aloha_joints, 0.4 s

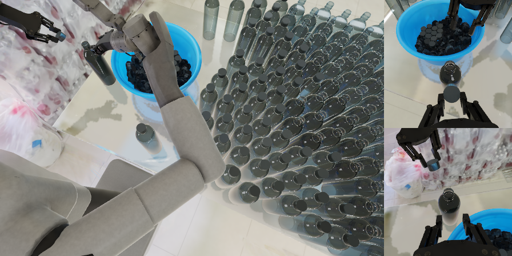R joints 73 30 -61 -87 48 45 47, 475 75 265, 10 82 -56, 99 -13 -1, 35. L joints -97 77 88 -97 -59 33 -59, 453 223 258, 29 -71 -64, -93 -37 -1, 27. Camera 164 -384 788, 31 14 -94, 40 -92 0
[-1.685, 1.338, 1.531, -1.701, -1.023, 0.583, -1.038, 0.37, 1.272, 0.527, -1.066, -1.511, 0.830, 0.794, 0.813, 0.48]

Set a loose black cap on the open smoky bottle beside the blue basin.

[-1.666, 1.268, 1.532, -1.707, -1.062, 0.606, -0.957, 0.17, 1.278, 0.737, -0.993, -1.662, 0.879, 0.886, 0.829, 0.48]
